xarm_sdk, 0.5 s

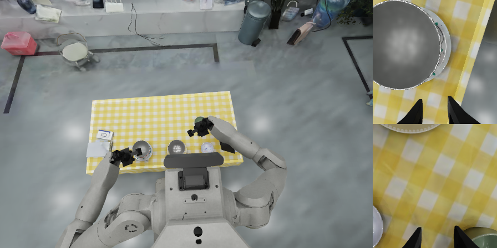R 461 -77 96, -1 28 -96, 91 40 10, 31. L 299 358 135, 16 -23 -96, -95 -28 -9, 24. Camera 55 29 1361, 35 -2 -94, -5 -100 1
right.set_servo_cartesian([460.8, -77.3, 96.2, 173.9, -15.1, 115.0])
right.set_gripper_position(289)
left.set_servo_cartesian([299.4, 357.8, 134.7, -174.8, -15.3, -74.8])
left.set_gripper_position(226)

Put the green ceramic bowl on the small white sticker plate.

right.set_servo_cartesian([522.7, -126.6, 93.5, 173.1, -14.9, 113.1])
right.set_gripper_position(297)
left.set_servo_cartesian([299.5, 357.8, 134.6, -174.8, -15.3, -74.8])
left.set_gripper_position(236)
